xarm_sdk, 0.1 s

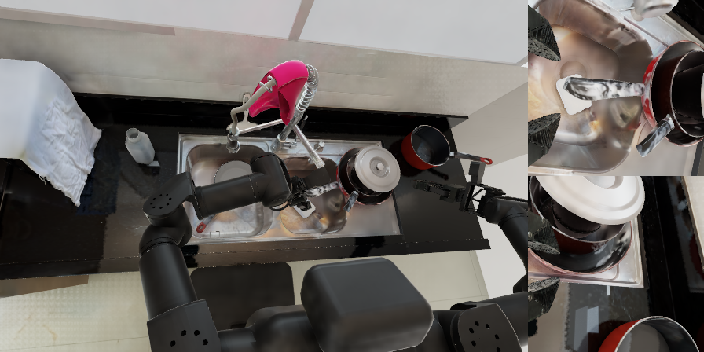R 413 -604 112, 53 34 -78, 13 -94 -33, 30. L 380 -149 80, 17 -54 -82, -95 -32 1, 63. Camera 149 202 1004, 30 -21 -93, -6 -98 20
right.set_servo_cartesian([413.3, -603.6, 112.2, -157.3, -32.4, -5.0])
right.set_gripper_position(269)
left.set_servo_cartesian([380.1, -148.8, 80.3, 179.4, -34.7, -71.3])
left.set_gripper_position(564)

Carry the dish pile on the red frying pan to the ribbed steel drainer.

right.set_servo_cartesian([433.5, -599.5, 91.9, -157.2, -32.4, -6.4])
right.set_gripper_position(267)
left.set_servo_cartesian([383.8, -165.7, 75.8, 179.5, -35.5, -72.0])
left.set_gripper_position(560)
